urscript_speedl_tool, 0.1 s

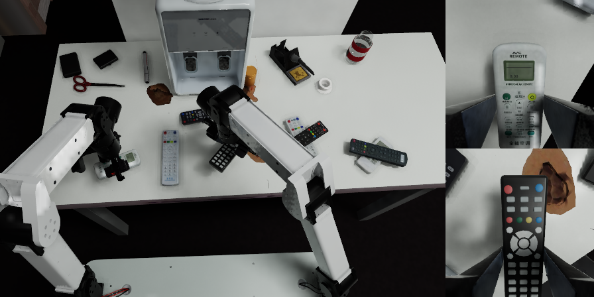R 45 815 377, 10 99 5, 80 -5 -59, 48. L -273 829 330, -1 100 -2, 42 -2 -91, 50. Camera 893, 2 91 41, 100 -3 0

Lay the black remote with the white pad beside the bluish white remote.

speedl(in_tool([-0.122, -0.186, 0.013, 0.19, 0.04, -1.29]), a=5) # right
rq_move(241) # right
speedl(in_tool([-0.178, -0.155, 0.008, 0.01, 0.01, -1.88]), a=5) # left
rq_move(235) # left
